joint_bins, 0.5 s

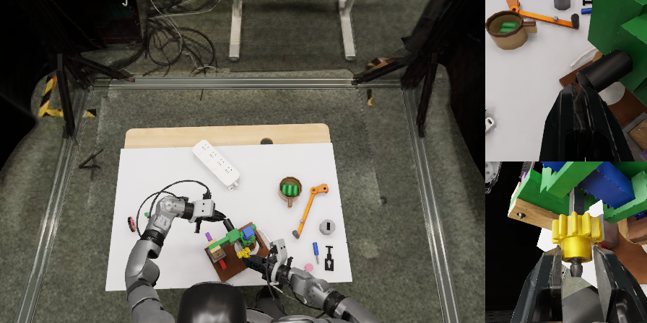R joints -6 -61 47 -20 92 6 16, 186 -54 163, 43 83 -36, 30 -50 -81, 23. L joints -57 35 -49 45 -27 -11 -69, 309 20 164, -9 -86 -50, -99 10 -1, 2. Camera 65 -42 1196, 38 0 -92, -3 -100 -1

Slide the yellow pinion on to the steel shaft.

119 133 128 133 131 133 125 0 128 129 128 127 128 128 130 4
